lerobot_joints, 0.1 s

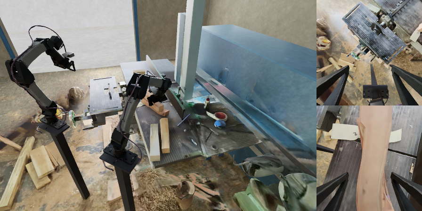R joints -4 128 101 -48 -27 -62, 486 -248 76, 25 43 -87, 88 -48 1, 90. L joints 14 74 90 -79 7 11, 272 339 316, 48 0 -88, 2 -100 1, 90. Camera -468 -782 832, 72 38 -58, 47 -88 0
{"right_j1.pos": -4.3, "right_j2.pos": 128.5, "right_j3.pos": 100.7, "right_j4.pos": -48.4, "right_j5.pos": -26.7, "right_j6.pos": -61.9, "right_grip.pos": 100, "left_j1.pos": 13.8, "left_j2.pos": 73.5, "left_j3.pos": 90.0, "left_j4.pos": -78.7, "left_j5.pos": 6.5, "left_j6.pos": 11.3, "left_grip.pos": 100}

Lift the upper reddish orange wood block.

{"right_j1.pos": -4.1, "right_j2.pos": 128.6, "right_j3.pos": 99.7, "right_j4.pos": -47.6, "right_j5.pos": -26.7, "right_j6.pos": -60.8, "right_grip.pos": 100, "left_j1.pos": 13.8, "left_j2.pos": 73.5, "left_j3.pos": 90.0, "left_j4.pos": -78.7, "left_j5.pos": 6.5, "left_j6.pos": 11.3, "left_grip.pos": 100}
